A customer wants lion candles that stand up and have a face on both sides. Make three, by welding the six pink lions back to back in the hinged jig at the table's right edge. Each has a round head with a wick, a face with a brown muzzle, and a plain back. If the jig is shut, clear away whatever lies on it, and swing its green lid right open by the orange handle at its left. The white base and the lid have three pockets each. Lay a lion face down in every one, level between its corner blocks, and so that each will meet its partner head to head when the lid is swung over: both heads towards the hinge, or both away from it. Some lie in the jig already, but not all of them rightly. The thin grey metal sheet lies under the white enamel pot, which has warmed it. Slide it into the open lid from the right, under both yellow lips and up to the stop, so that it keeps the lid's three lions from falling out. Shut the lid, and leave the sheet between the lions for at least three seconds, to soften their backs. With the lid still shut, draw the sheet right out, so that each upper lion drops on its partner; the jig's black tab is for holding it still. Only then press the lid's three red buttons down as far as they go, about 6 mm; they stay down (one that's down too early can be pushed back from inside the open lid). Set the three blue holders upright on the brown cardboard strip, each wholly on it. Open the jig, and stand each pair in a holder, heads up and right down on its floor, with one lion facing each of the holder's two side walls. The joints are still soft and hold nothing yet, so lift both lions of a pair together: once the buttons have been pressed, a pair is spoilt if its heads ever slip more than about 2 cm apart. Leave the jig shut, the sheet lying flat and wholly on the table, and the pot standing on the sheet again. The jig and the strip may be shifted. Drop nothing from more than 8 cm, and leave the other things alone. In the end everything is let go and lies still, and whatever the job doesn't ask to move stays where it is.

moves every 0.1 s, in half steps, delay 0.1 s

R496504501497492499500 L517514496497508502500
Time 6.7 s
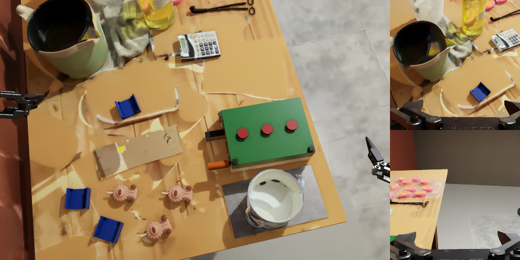C569 R581677319475527593597502526103e591683163 L416635323514582556596504471104e430538201

R491510501493484500500 L536530493494514506500
R495514503490480499500e579446508 L553544490490520507500e464506511
R495514503489478498500e590430510 L555550486488524510500e455508515
R497522499488480496500 L555544488490522507500
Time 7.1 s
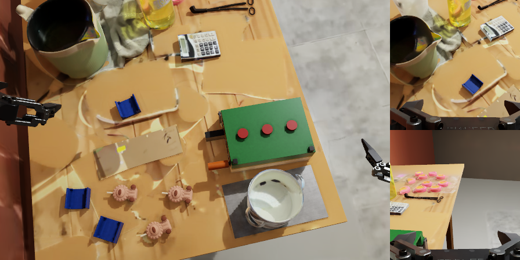C569 R578679319462532586592504539103e601677166 L425642321516586549591507459104e427538204

R496520501489480498500 L555546488490522507500
R494518502490478499500e570434526 L556548487489522509500
R495516503490478499500e573424529 L556546487489522509500e485502536
R496522501486478497500 L555546488489522509500e480504539
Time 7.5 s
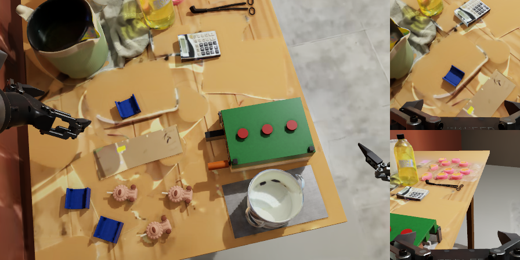C569 R575682319449539577584507553103e614665172 L436651319517590540583509445104e425538211

R497518502487478499500 L556548487488522508500
R495516503490478499500 L553548487488522508500
R497514507490478499500e552432550 L553548487489522509500
R495514508487478499500e553422559 L555548486489524509500e499504553
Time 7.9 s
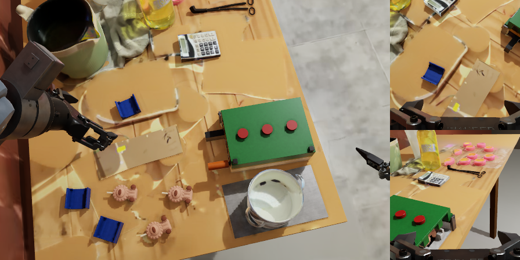C569 R573684319437544564574511566103e625654181 L447661317517594531573509432104e425539220

R499518506488478496500 L552544488489524509500e494508554
R498516508492480498500 L555544488492522503489
R499512513494480499500 L555544493496520501489
R499512513494478499500 L555548488497520499491
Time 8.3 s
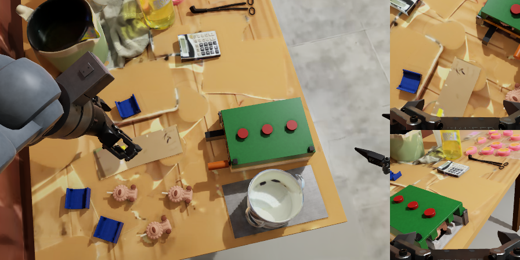C569 R571686321428548550562514577103e632641192 L458670315518596523561507421095e424540230

R504508509496488498500 L534532490497514499500e477514534
R506508513501488494483 L535532487496514498486e468518535
R499508513505480497483 L549538492499518496487
R501508521506478494488 L559546488499522496490
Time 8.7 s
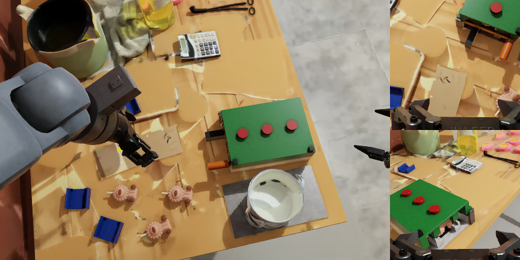C569 R570687323423549541552512585090e636629204 L467677313522596520551506414082e422543238

R506510513502488496500 L537532488498514497500
R508510512502486496486 L536534489498514497486e478522543
R504510517502480496486 L547540491498518497486e476530554
R506510524505478492490 L558548486497520495490
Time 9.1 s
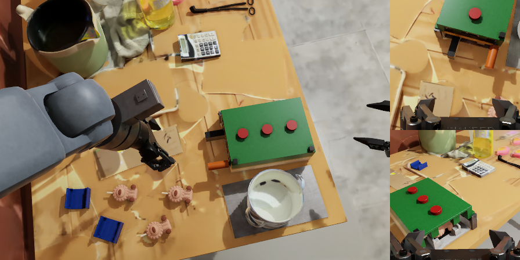C569 R570687326420549534543509590080e636615217 L475684311526595516542504409072e421546246

R507510515502486496500 L537530495501514497500
R508508516502488496487 L535530492499512498486
R503504519505484497487 L543532493501516497487e490532547
R503500522505484497490 L542534492498516497491e483536551
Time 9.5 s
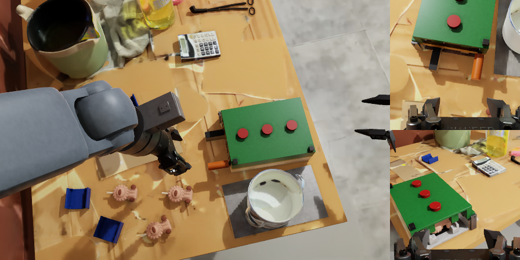C569 R570688330417550524530504595064e632605232 L485692309530595512529503404055e422551256

R506504517502488496500 L534526494498512497500
R506504513502492496500 L525520498501508497500
R502502511503492498493 L521516499501506497492
R501500509502492499493 L518514498499506498492e486522523
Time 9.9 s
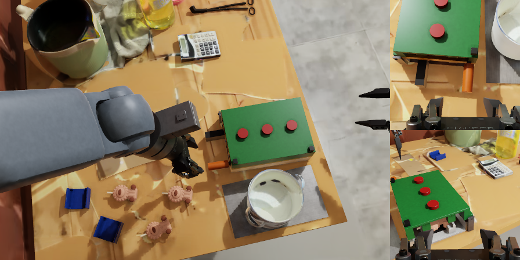C569 R571688332416552519523502597060e630603240 L490696308532594509524501403053e421556263

R501500509502494499495 L516512499500506500494e481524522
R503500508 L514508500502504499500
R501502504502496499500 L512506500501504497500
R499500506 L512508500499504498500
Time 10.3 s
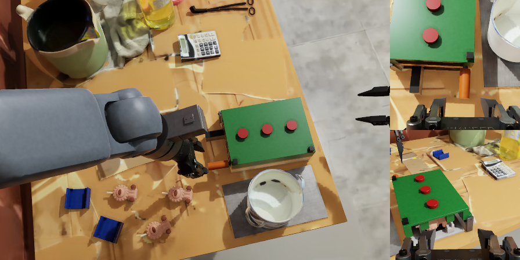C569 R571689334416552516519500598055e628603244 L493699307533594508519501402046e419559267

R499498506502496499500 L512508500
R501500504502496499500 L512508500500504500500e488518515
R501500504 L507504500e480518510
hold
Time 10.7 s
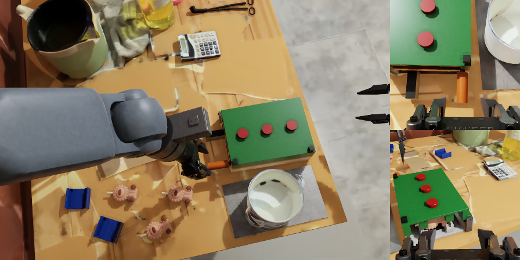C569 R571689335416553515517499599055e627603245 L494700306533594506517500402046e418561269

hold
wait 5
L508522502
L518544502500502500500
L521552499
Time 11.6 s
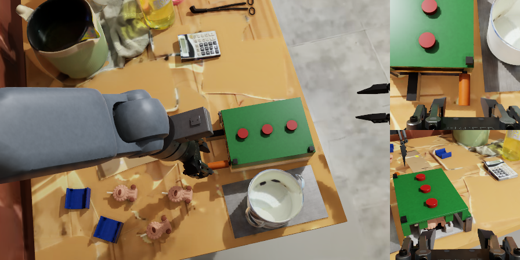C569 R571689335416552515517499599055e627603246 L496703307533594507517501402046e418564271

L520546501e506540539
L512526500e495528522
L503508498
L501498502502500499460
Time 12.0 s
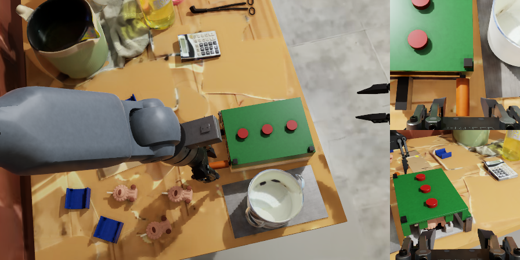C569 R571689335416552515517499599055e627603246 L499710307534594506516501401046e420570278

L501498502502500499460
L502500499500500500465
L501500497500500500484
L502500499499500498483
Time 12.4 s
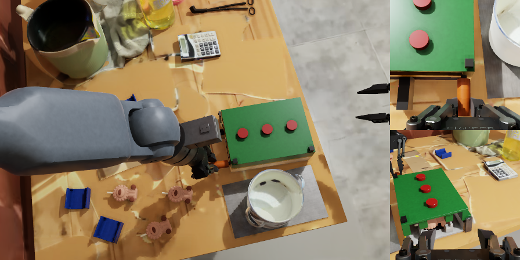C569 R571689335416552515517499599055e627603246 L498710308534594507517501401017e420570277

L502500499499500498483
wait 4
L502494499
L502490499
L500484500
L500480500
L501478502
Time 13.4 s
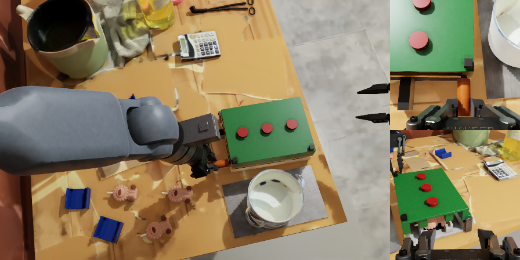C569 R571689335416552515517499599055e627603246 L498708308534594506517501401017e419569276

L499476503
L501472504e489490486
L499470506
L498466508
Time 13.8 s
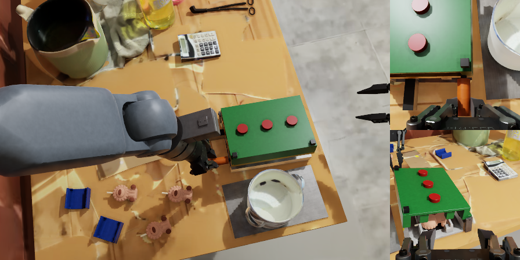C569 R571689335416552515517499599055e627603246 L498704308534594506517501401017e417567274

L498462511
L498454518
L496450524
L494444535e512468471
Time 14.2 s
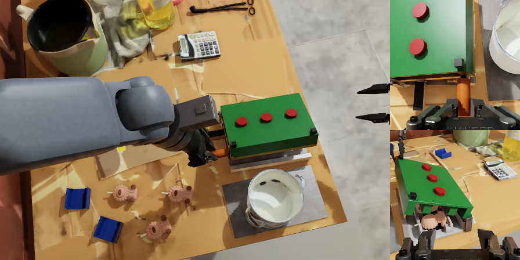C569 R571689335416552515517499599055e627603246 L498697311534594506517500401017e416564270

L492440543e518468472
L489442557
L489444567
L489454574
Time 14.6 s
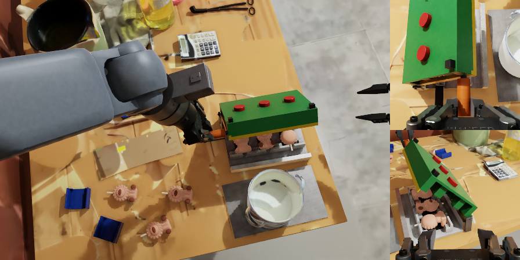C569 R571689335416552515517499599055e627603246 L496686319535594505516499401017e418560267

L488462577
L492474560e522498507
L491484563e521504515
L487488573
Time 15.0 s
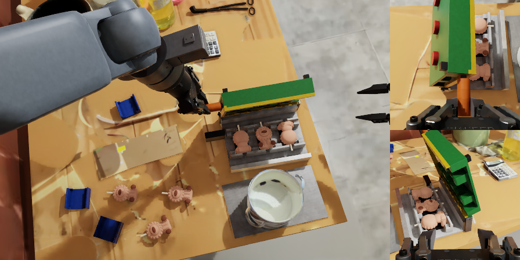C569 R571689335416552515517499599055e627603246 L494680332534594505516499401017e421560269

L490492566
L492500565
L490508569
L492508560
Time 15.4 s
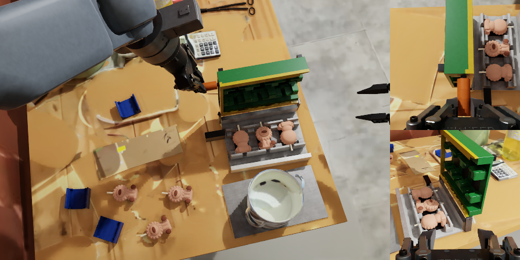C569 R571689335416552515517499599055e627603246 L492680344534594506517500401017e424564274

L492516558
L490526561
L492524553e498542534
L493530548e496548534
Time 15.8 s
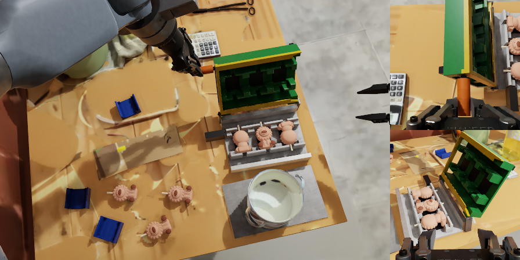C569 R571689335416552515517499599055e627603246 L490685357534594506516501401017e427572281

L495540551
L496532541
L496536534
L495546537
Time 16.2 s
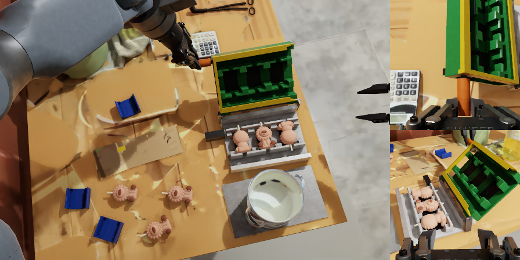C569 R571689335416552515517499599055e627603246 L489692364534594506517500401017e427581288

L496556534e498558530
L497550525e494554523
L501530516
L500524512
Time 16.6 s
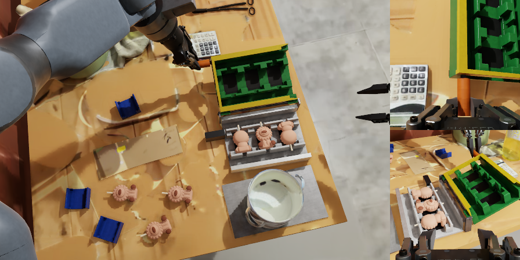C569 R571689335416552515517499599055e627603246 L488703369534594506517500401017e428590292

L501526509
L501526509
L502514506e489520505
L501510504e485520503
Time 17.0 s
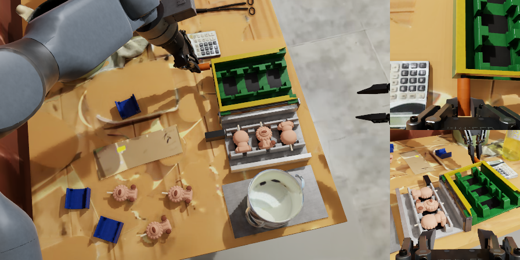C569 R571689335416552515517499599055e627603246 L488708370534594506516500401017e428594294

L502510503
L502510503
L502508503
L502506503
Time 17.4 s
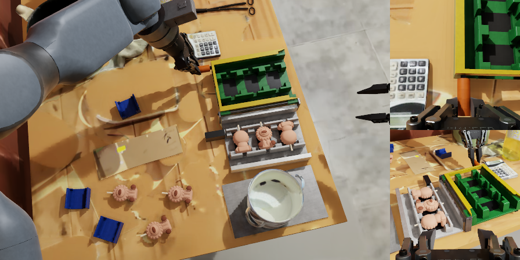C569 R571689335416552515517499599055e627603246 L488711370534594506517500401017e426597295

L502506503
L502508503e489516502
L502506503e487516502
hold
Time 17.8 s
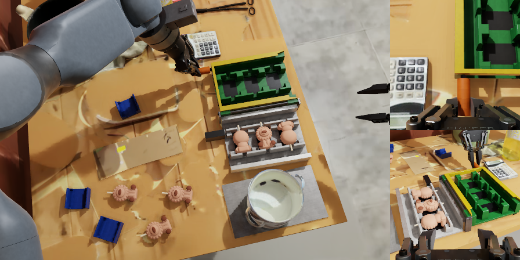C569 R571689335416552515517499599055e627603246 L488712370534594506516500401017e426599295

hold
hold
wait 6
L500498500501500502527
L500500500501500502527
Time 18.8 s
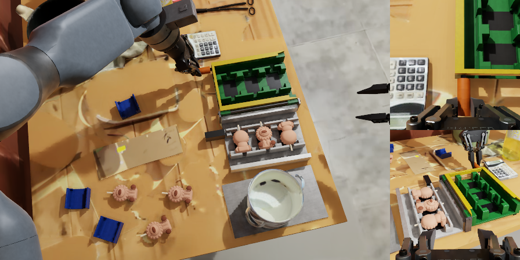C569 R571689335416552515517499599055e627603246 L488712371534594507517501401020e425600295

L499500498500500500523
L498502494498502501507
L498502494
L498502494
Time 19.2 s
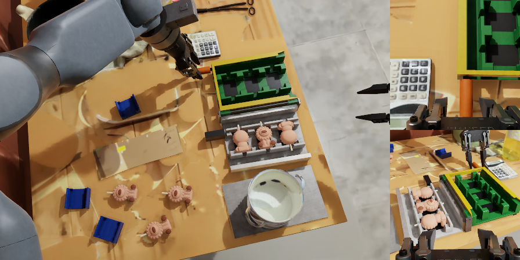C569 R571689335416552515517499599055e627603246 L488712371534594507517502401042e425599295

L497502495
L497502495
L497502495
L488478493
L480452491
L497442492501492494500
L517452489500484488500
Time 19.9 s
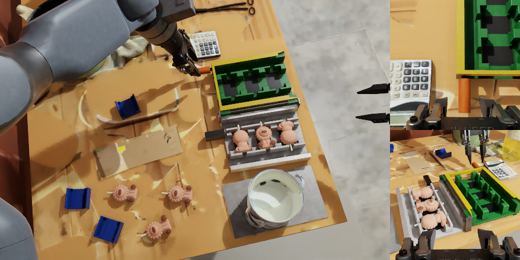C569 R571689335416552515517499599055e627603246 L487704372535593509519502402042e422596293

L548474478496478483500
L565488479498474482500
L550498477498484487500
L550500477498484487500e499490496
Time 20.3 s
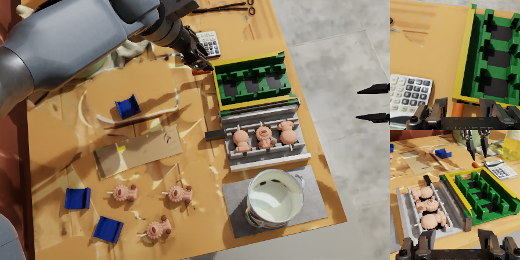C569 R571689335416552515517499599055e627603246 L497699369544589515534499406042e418593291

L560498482498474482500e502488496
L549500480498484489500
L551498479497484488500
L563494483498476482500
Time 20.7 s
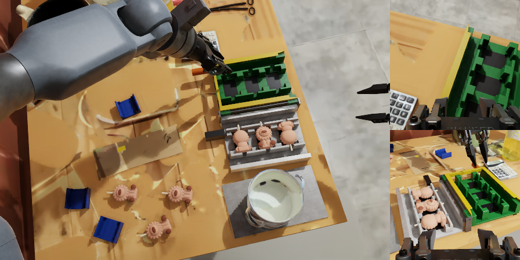C569 R571689335416552515517499599055e627603246 L507698369549584522547495412042e417592290

L549502476498484487500e504496499
L548504471498482487500e504494499
L556498476499472484500
L564498463497472478500
